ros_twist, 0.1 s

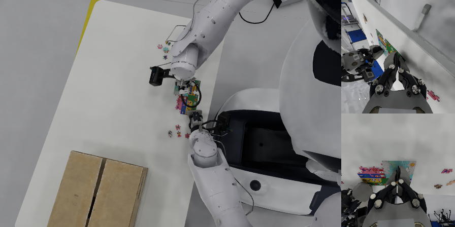R 320 -142 12, 0 3 -100, -3 -100 -3, 0. L 260 -44 11, 19 -74 -64, -15 62 -77, 0. Camera 310 204 968, 4 -23 -97, -99 -16 0

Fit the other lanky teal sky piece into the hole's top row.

right_twist: {linear: {x: 0.001, y: -0.011, z: 0.000}, angular: {x: 0.00, y: 0.00, z: 0.00}}
right_gripper: {position: 0.000}
left_twist: {linear: {x: 0.000, y: 0.000, z: 0.000}, angular: {x: 0.00, y: 0.00, z: 0.00}}
left_gripper: {position: 0.000}
